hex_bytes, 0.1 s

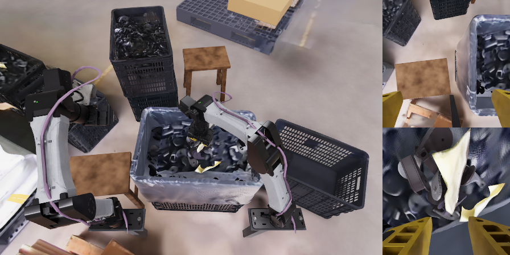R 38 823 438, 0 100 0, 88 0 -48, 38. L -332 606 414, 1 88 47, 100 -2 0, 94. Camera 1464, 0 85 52, 100 0 0

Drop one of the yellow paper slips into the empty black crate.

8028027FB8008008009B0800800800800800800000
